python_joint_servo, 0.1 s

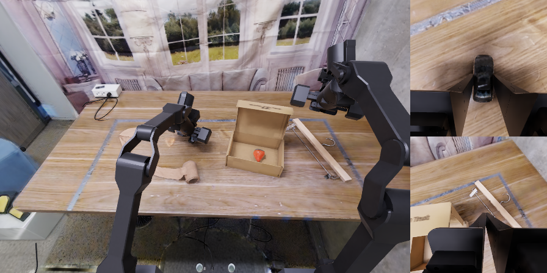R joints -5 105 111 -60 10 14, 459 -321 254, 57 -23 -79, -39 -92 -1, 0. L joints -13 139 117 -42 6 11, 556 102 24, 40 -20 -89, -43 -90 1, 26. Camera -47 26 653, 69 3 -72, 2 -100 -2
right.servo_j([-0.092, 1.826, 1.929, -1.039, 0.178, 0.251])
right.gripper.move(0.000)
left.servo_j([-0.228, 2.433, 2.047, -0.730, 0.100, 0.186])
left.gripper.move(0.026)

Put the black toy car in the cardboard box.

right.servo_j([-0.100, 1.824, 1.929, -1.038, 0.171, 0.241])
right.gripper.move(0.001)
left.servo_j([-0.271, 2.341, 2.049, -0.815, 0.076, 0.127])
left.gripper.move(0.008)
